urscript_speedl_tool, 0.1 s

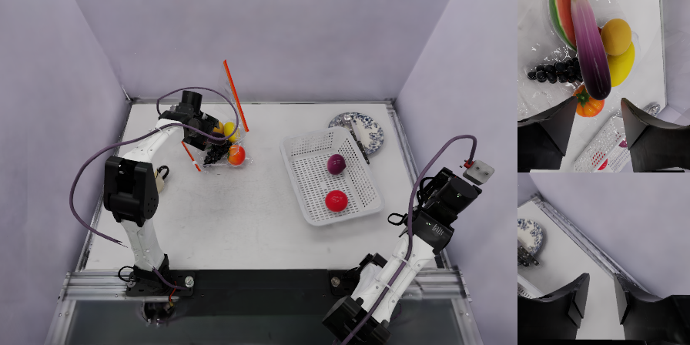R 492 698 361, 66 35 67, 71 0 -70, 34. L -177 806 643, 4 82 57, 44 -52 73, 64. Camera 944, -1 86 52, 100 1 0

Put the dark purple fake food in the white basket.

speedl(in_tool([0.000, 0.000, 0.000, 0.00, 0.00, 0.00]), a=5) # right
rq_move(152) # right
speedl(in_tool([0.004, 0.015, 0.026, 0.04, 0.05, -0.07]), a=5) # left
rq_move(66) # left
